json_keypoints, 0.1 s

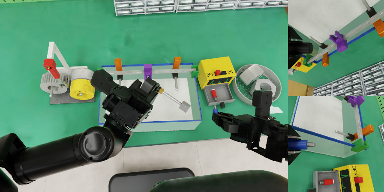R 367 -232 148, 61 38 -69, 17 -92 -36, 17. L 457 -5 256, 60 -45 -67, 47 -48 74, 20. Camera 151 58 862, 41 -4 -91, -10 -99 0
{"right": {"points": [293.4, -278.5, 231.1, 363.9, -215.1, 155.2, 370.2, -249.5, 141.6]}, "left": {"points": [385.1, 48.2, 335.6, 466.0, -15.0, 270.3, 447.4, 4.3, 240.8]}}

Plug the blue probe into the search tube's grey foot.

{"right": {"points": [261.4, -266.7, 226.0, 336.1, -204.3, 155.1, 340.2, -222.0, 146.7]}, "left": {"points": [385.1, 48.1, 335.5, 461.4, -10.3, 263.0, 452.1, -0.6, 248.1]}}
